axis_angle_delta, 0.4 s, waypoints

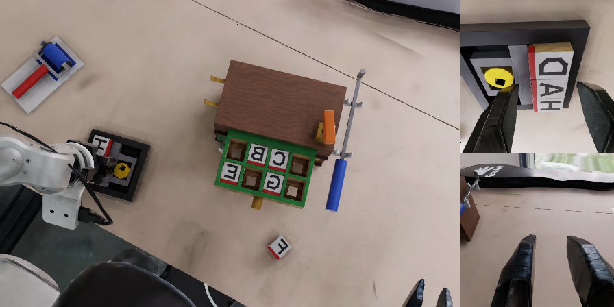R 235 -267 140, 96 17 -20, 17 -98 0, 28. L 170 227 28, 24 7 -97, -24 97 1, 48. Camera 146 -27 832, 17 10 -98, 50 -87 0

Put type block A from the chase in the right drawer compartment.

right position: 0.0 0.0 0.0; gripper: 2.8
left position: 0.1 0.1 -0.2; rotation: 0.78 0.37 -0.50 0.1; gripper: 4.3
